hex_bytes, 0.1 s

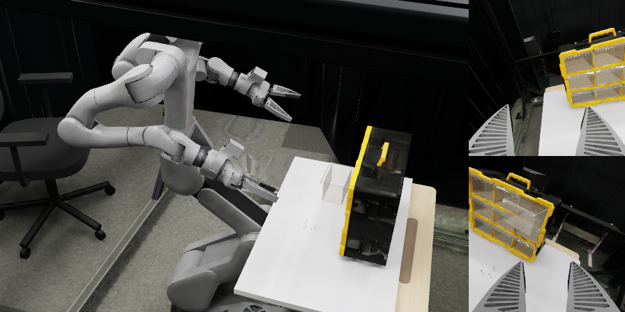R 119 1064 1348, 89 44 -13, 1 -31 -95, 75. L 227 1031 1840, 91 37 -21, -32 26 -91, 119. Base. Camera 1340, 0 56 83, 100 0 0

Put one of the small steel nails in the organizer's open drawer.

7AB71F8CE92978573B9B3800800800800800800029803804801
